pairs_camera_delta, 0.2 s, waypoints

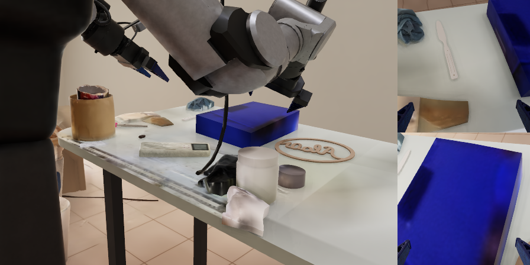R 184 -82 968, -2 38 93, 88 44 -16, 103. L -119 -159 1068, 67 42 61, 57 23 -79, 103. Camera 283, 1 -96 -27

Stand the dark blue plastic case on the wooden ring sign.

R: grip=+1 | L: position x=+25 y=+6 z=+1 rotation rx=-3.8 ry=+2.6 rz=+0.2
